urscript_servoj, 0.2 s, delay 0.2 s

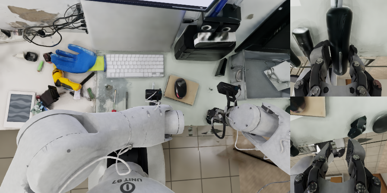R joints -94 58 75 -128 69 20 30, 289 -362 117, 8 -2 -100, -25 -97 0, 35. L joints -30 -113 38 -84 -117 47 -2, 280 -123 19, 5 -1 -100, 0 -100 1, 35. Camera 303 1 757, 10 -12 -99, -2 -99 12
servoj([-1.6401, 1.0197, 1.3174, -2.2364, 1.2012, 0.3424, 0.5256]) # right
rq_move(181) # right
servoj([-0.5314, -1.9724, 0.6696, -1.4673, -2.0442, 0.8136, -0.0291]) # left
rq_move(180) # left

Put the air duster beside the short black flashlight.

servoj([-0.5300, -1.9795, 0.6714, -1.4564, -2.0429, 0.8233, -0.0338]) # left
rq_move(145) # left
